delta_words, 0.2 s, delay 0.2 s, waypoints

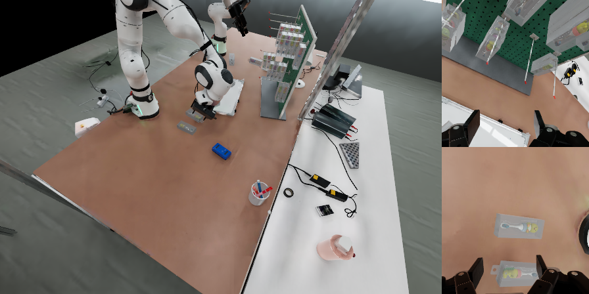R -91 737 787, -42 89 19, -85 -46 25, 72. L 186 465 1286, 53 74 -42, 9 -54 -84, 71. Camera 876, 4 80 60, 100 -6 0

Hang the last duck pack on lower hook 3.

R down 28 near 18 tipnear 9 cw 21 tipleft 8 close 1 L left 63 down 21 away 75 tipnear 11 ccw 2 tipleft 18 open 1
